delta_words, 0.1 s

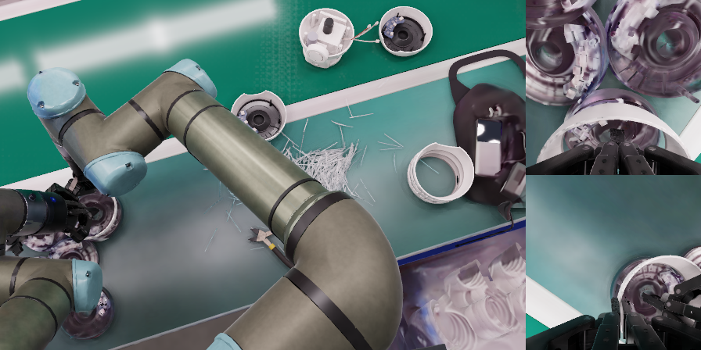R -313 928 248, -8 98 -17, -56 -19 -81, 4. L -349 973 202, 28 94 20, -59 0 81, 0. Camera 1000, 0 96 28, 100 0 0

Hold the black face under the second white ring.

R left 1 down 7 cw 1 tipright 1 close 4 L tipaway 0
